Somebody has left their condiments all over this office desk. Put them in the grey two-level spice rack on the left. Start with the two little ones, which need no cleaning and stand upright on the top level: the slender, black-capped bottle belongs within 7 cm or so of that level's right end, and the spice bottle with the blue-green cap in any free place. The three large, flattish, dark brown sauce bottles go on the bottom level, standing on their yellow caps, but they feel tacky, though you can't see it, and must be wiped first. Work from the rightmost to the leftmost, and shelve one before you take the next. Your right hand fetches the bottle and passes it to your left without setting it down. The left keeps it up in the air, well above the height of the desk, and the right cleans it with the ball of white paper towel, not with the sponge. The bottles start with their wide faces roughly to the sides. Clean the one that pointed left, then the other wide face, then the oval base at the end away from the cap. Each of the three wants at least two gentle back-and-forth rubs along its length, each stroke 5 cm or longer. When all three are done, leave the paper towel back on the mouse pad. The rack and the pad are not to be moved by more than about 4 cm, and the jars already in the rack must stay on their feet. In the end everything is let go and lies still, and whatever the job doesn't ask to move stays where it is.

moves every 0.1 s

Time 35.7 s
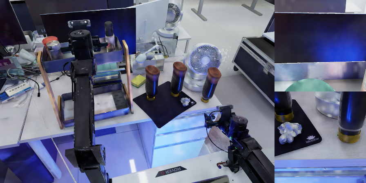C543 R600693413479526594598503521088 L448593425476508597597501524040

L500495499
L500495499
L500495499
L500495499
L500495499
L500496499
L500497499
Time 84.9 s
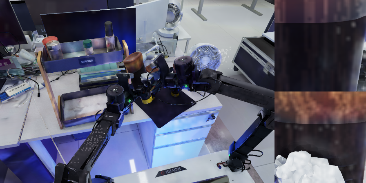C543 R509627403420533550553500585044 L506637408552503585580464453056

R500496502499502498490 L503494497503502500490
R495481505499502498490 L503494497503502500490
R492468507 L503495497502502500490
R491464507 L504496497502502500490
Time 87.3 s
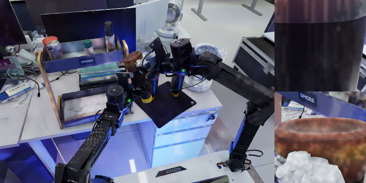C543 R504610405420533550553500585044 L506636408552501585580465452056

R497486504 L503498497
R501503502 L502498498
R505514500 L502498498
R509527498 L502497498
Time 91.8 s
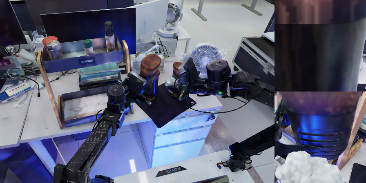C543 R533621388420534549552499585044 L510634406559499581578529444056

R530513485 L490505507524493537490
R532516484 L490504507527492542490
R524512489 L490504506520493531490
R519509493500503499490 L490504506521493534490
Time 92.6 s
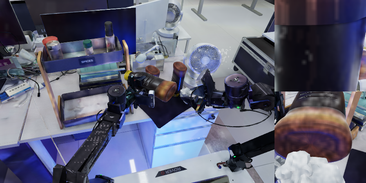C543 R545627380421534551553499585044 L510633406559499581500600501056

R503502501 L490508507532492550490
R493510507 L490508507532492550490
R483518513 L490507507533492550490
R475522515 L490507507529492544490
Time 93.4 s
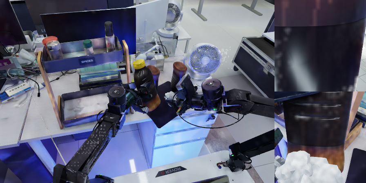C543 R533640389422535551555499584044 L510633406558499581424534555056

R480513511 L491508506499494502490
R477518513 L491508507498494500490
R486509508 L491508506497494499490
R488504506 L491507506497494499490
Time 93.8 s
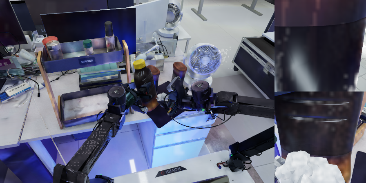C543 R526646393422535551555499584044 L510633406558500581423533555056

R488504507 L491507507497494499490
R488506507 L491507507497494499490
R491504506 L491507506497494499490
R493501504 L491507506497494499490
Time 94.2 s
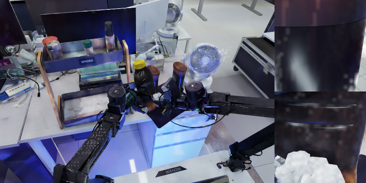C543 R521649396422535551555499584044 L510633406558500581423533555056

R494500504 L491507507497494499490
R494500504 L491507506497494499490
R494499503 L491507506497494499490
R494500503 L493507505497495499490
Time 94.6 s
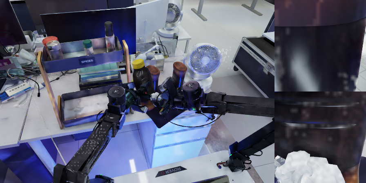C543 R519650397422535552555499584044 L509633406555500583421532553056

R494500503 L495507504497497499490
R496499501 L497507503497498498490
R499499500 L499506502497499498490
L500505501497499498490
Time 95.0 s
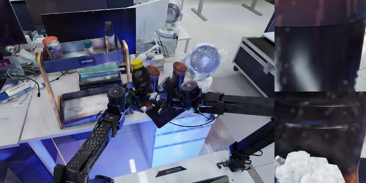C543 R518650398422535552555499583044 L508634407554500584420531551056

R499498499 L500505501497499498490
R499498499 L500505501497500498490
R500498499 L500506501497500498490
R500498499 L500506501497500498490
R499498499 L500505501497500498490
R499498499 L500505501497500498490
R500498499 L500506501497500498490
R500498499 L500505501497500498490
R499498499 L500505501497500498490
R499498499 L500506501497500498490
R500498499 L500505501497500498490
R500498499 L500505501497500498490
R500498500 L500506501497500498490
R500498500 L500506501497500498490
R500498499 L500505501497500498490
R499498499 L500505501497500498490
R499498499 L500505501497500498490
R500498499 L500506501497500498490
R500498499 L500506501497500498490
R500498499 L500505501497500498490
R500498499 L500505501497500498490
L500505501497500498490
R496485503 L500505501497500498490
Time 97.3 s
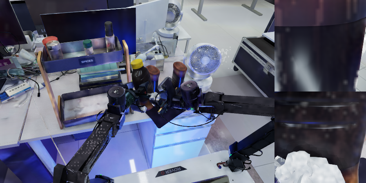C543 R518649398422535551555499584044 L508634407554500584420532551056

R491473506 L500505501497500498490
R491474506 L500505501
R495484505 L500504501
R500501502 L500503500
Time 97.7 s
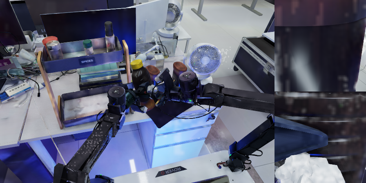C543 R514641399421534551554500584044 L508634407554501584421534550056

R504512499 L499502500
R508525496
R511534493
R508525496 L498497501
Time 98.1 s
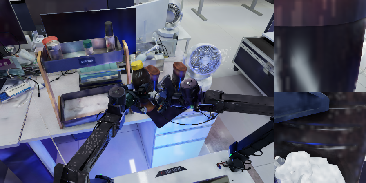C543 R517649397421534550553499585044 L508636407554503584421535550056

R508526496 L499497501
R510531495 L499497500
R509526496 L499497500
R507517498 L499496500
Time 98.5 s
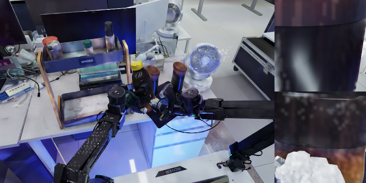C543 R520658395421534550553499585044 L508636407554503584421535550056

R506515498 L499496500
R503506501 L499496500
R499494504 L499496500
R494479507 L499496500
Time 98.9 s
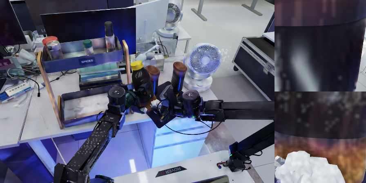C543 R520658395421535550553499585044 L508636407554502584420534550056

R490467510 L499496500
R489463511 L500498500
R489466510
R492477508
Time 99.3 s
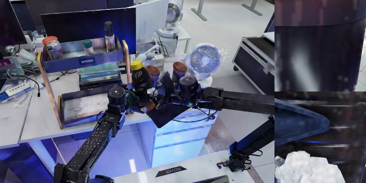C543 R515643399420533551554500584044 L508635407554502584420534550056

R495485506
R500502502
R504510499
R508524496
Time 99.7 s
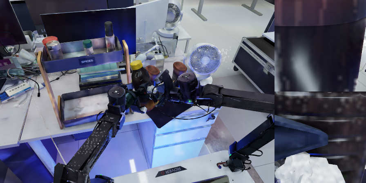C543 R515643399421534551554500584044 L507636407553502585420535549056

R511535494
R508527496
R508527496 L500498500
R511533494 L500498500
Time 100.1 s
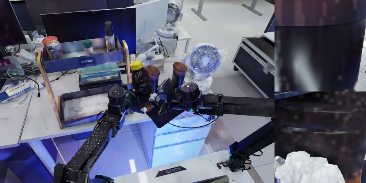C543 R518653397420533550553499585044 L508636407553503585420534549056

R509528495 L500498500
R507519498 L500497499
R506516498 L500498499
R503507501 L500498500
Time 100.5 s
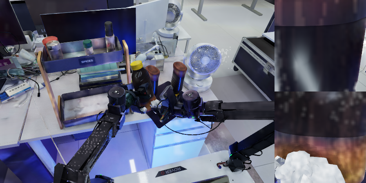C543 R520660395421534550553499585044 L508636407553503584420534550056

R499495504 L500498500
R494480507 L500498500
R490468509
R489464510 L502501499
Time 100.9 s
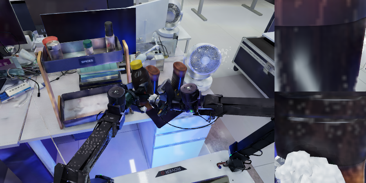C543 R517650397421534551554499584044 L507635408553501585420534550056

R490466510 L502501499
R493476508 L501502499
R495485506 L501501499
R500502502
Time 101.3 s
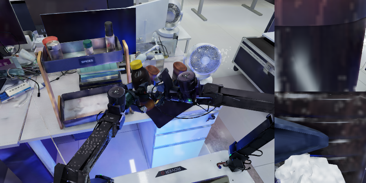C543 R514641400421534551554499584044 L507635408553501585420535549056

R503512499 L501502499
R508525496 L502501499
R511535494
R508528496
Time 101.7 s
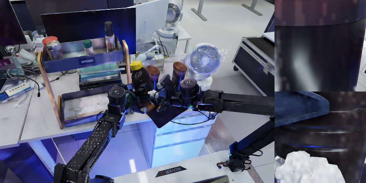C543 R516648398420533550553500585044 L507636407553503585420535549056

R509527495 L500498500
R512534493 L500497499
R509529495 L500497500
R506519499 L500497500
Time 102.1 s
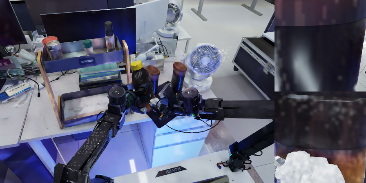C543 R519657396420534550553499585044 L508636407554503584420534549056

R506517499 L500497500
R504509500 L500497500
R500497503 L500497500
R495481507 L500497500
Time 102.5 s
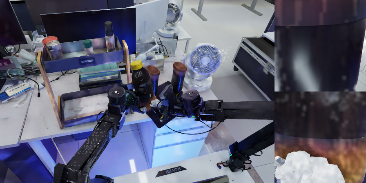C543 R519658396421534551554499584044 L507635407553502585420534550056

R490469509
R494479507
R499496503 L501502499
R501505501
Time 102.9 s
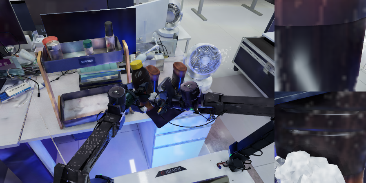C543 R517650397420533551553499585044 L508635407553501585420534550056

R501504501
R500500500500500500490
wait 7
R511496494
R521491487
R528485484 L497500502
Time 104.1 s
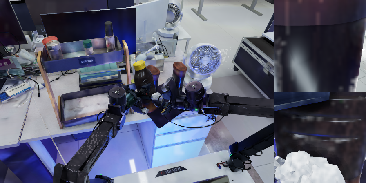C543 R521647394420532550553500585044 L511635405559501581424535555056

R529482483 L490501507500493501490
R527484485499502498490 L489501507500493501490
R523478488499503498490 L490501507492494488490
R522473490499503498490 L491501506483495475490
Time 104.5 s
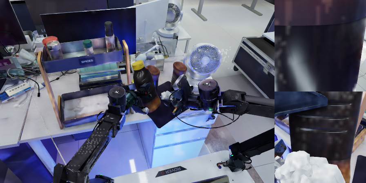C543 R530638388420533551553500585044 L510635406558501582427545551056

R522471491500503498490 L492501505478495468490
R521471491500503498490 L492501505475496464490
R521472491499503498490 L492501506473496460490
R517479494499503498490 L491501506477496467490
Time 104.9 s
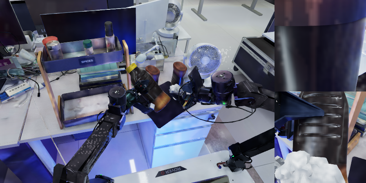C543 R537626384421533552555500584044 L510635406558501581456584531056

R515484495499503498490 L491501506474495463490
R513485495500503497490 L492501506469496456490
R509491498500502498490 L491502506465496450490
R506499501 L492502506464496448490
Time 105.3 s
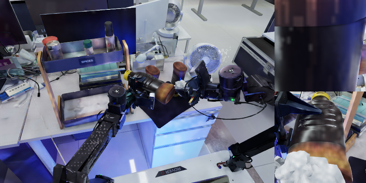C543 R540620383422533553556499583044 L510634406558500581507600495056

R495506505 L492503506476496466490
R488508509 L492503506489495485490
R489506506 L492503506496495497490
R490504505 L491503506498495499490
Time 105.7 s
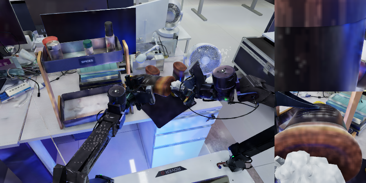C543 R536622385423535554557499582044 L509634406558500582528594480056

R490503505 L491503506499495500490
R489505506 L492502506499495500490
R492504504 L492502506499495500490
R494502503 L492503506499495500490
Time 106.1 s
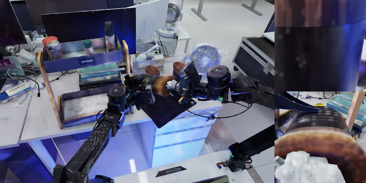C543 R533623387423534554557499582044 L509634406557500582528594480056

R494503503 L493503506499495500490
R493504503 L494502505499496500490
R492505503 L496502504499497500490
R492506502 L498502502
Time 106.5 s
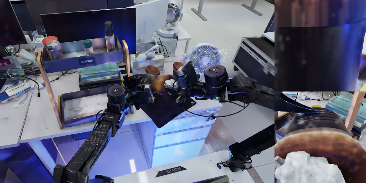C543 R531624389423533555558499581044 L507635407554501584529594481056

R493505500
R495505499 L502500500
R496505499 L503500499
R497504499 L504499499
R497504498 L504499499
R497505498 L504499499
R497505498 L504499499
R497504498 L504499499
R497505498 L503499499
R497505498 L503499499
R497504499 L503499499
R491503491499497499490 L503499499
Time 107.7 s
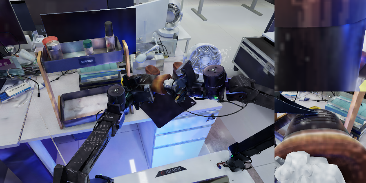C543 R530624389423533555558499581044 L506635408552502585529594480056

R486501483498495499490 L503498499
R486502481498496499490 L503498499
R489505484 L503498499
R498506496 L503498499
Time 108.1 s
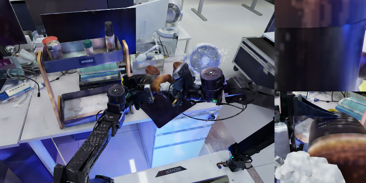C543 R526623383421533551554501584044 L506636408553502585529594480056

R504505507 L502498499
R512505519 L502498499
R519505529 L501497499
R522505533 L501497499
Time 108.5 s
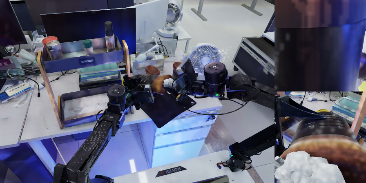C543 R531623390420533550554502584044 L507636408553502585529594480056

R521506532 L501497499
R516506524 L501497499
R511505517 L500497499
R502505504 L500497499
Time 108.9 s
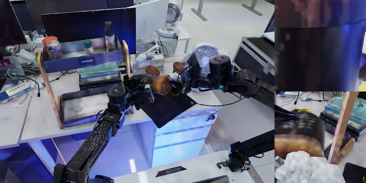C543 R536623398420533550554502584044 L507636408553502585529594480056

R495505494 L500497499
R487505482 L500497499
R481505473 L500497499
R479505470 L500497499
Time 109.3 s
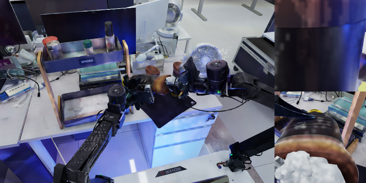C543 R532623391421533551554500584044 L507636408553502585529594479056

R480505470 L500497499
R485505477 L500497499
R490506484 L500497499
R499505498 L499497500
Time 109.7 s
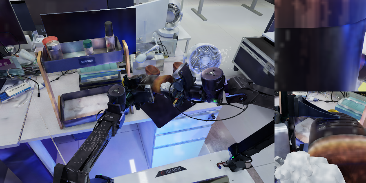C543 R527622383421533551555500584044 L507636408554502584529594480056

R504505507 L499498500
R512505518
R519506529
R522506533
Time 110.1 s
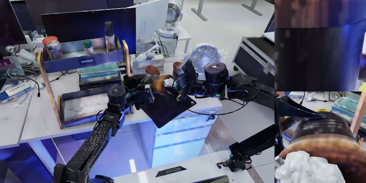C543 R531622390420533551554502584044 L507636408554502584529594480056

R521505531
R515505524
R510506516
R502506503
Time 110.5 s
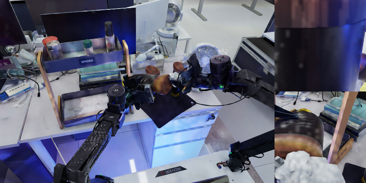C543 R537622398421533551554502584044 L507635408554501584529594481056

R496506493
R488505481
R482506473
R480506470
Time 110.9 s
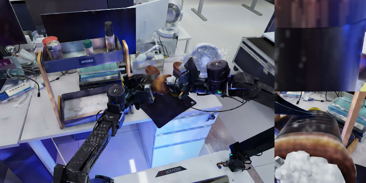C543 R532623391421533551554500584044 L507635408554501584529594481056

R480505470
R484505477
R489505484
R498505497
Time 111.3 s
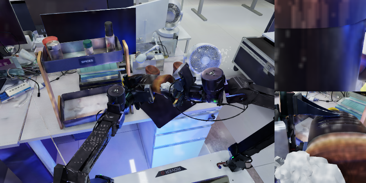C543 R527623383421533551554500584044 L507635408554501584529594481056

R505505507
R513505519
R519505529
R521505533
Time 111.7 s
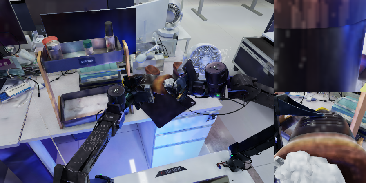C543 R532622390421533551555502584044 L507635408554501584529594481056

R520505531
R512506518
R507506511
R506506511
